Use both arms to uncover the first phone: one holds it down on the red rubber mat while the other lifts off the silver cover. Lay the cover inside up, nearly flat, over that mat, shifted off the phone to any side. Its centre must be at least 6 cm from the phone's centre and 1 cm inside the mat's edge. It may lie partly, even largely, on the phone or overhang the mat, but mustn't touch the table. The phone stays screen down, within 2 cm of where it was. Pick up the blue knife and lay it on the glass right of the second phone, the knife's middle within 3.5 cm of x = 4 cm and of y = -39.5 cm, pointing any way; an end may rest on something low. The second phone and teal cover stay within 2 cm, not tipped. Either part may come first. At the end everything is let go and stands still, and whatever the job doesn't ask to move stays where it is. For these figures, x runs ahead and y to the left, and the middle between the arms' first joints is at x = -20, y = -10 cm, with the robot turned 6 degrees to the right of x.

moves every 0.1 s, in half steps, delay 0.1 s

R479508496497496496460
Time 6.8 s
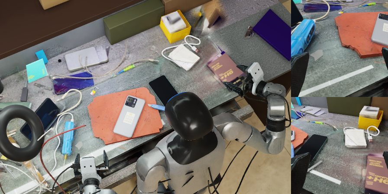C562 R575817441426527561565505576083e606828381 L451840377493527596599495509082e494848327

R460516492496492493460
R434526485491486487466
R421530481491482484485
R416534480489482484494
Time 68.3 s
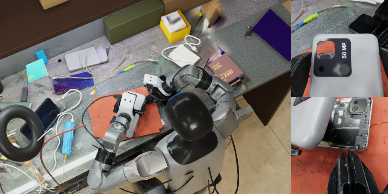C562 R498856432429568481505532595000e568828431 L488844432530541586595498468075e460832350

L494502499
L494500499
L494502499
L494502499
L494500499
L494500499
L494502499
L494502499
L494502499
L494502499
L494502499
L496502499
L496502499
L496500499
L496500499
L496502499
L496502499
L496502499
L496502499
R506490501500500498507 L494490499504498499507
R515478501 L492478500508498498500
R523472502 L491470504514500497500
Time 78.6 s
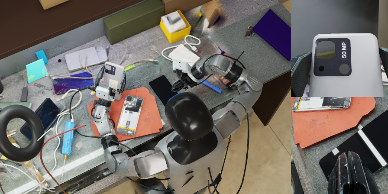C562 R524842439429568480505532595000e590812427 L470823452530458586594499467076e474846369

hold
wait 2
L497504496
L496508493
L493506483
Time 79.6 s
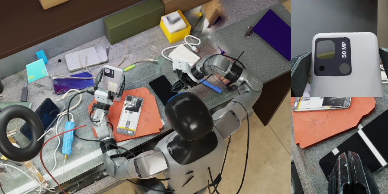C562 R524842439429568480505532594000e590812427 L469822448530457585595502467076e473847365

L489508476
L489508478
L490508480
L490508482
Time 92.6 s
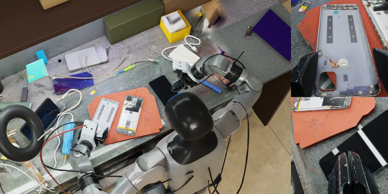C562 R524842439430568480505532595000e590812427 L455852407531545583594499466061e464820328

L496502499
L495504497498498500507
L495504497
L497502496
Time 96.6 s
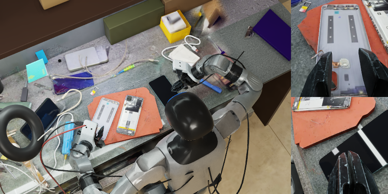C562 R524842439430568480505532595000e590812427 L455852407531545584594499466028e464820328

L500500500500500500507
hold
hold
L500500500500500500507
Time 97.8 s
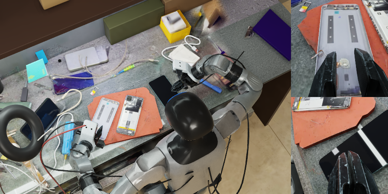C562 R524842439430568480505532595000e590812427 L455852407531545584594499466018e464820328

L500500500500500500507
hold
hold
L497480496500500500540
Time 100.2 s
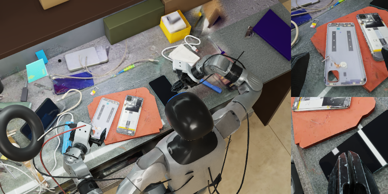C562 R524842439430568480505532595000e590812427 L452838402531539587594499466082e466816323

done
